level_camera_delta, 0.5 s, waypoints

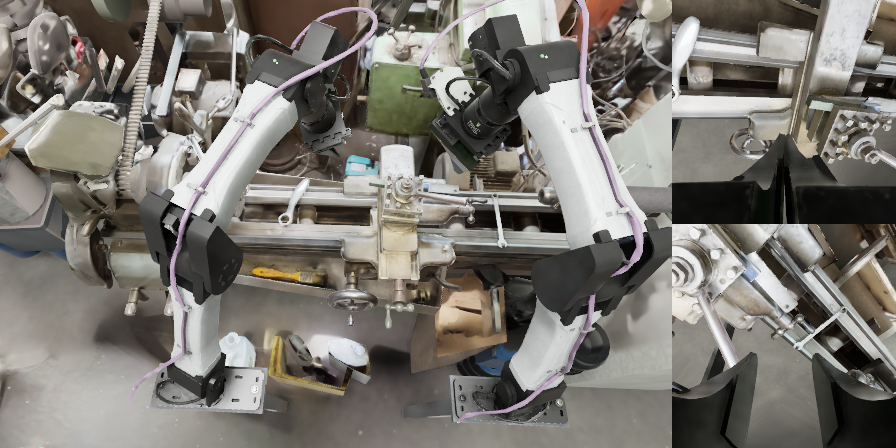R 231 583 421, -16 95 29, 72 -9 69, 45. L 2 605 456, 24 89 38, 94 -31 14, 0. Camera 817, 0 90 44, 100 0 0

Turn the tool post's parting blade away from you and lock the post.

R509507512494536499499 L500500500
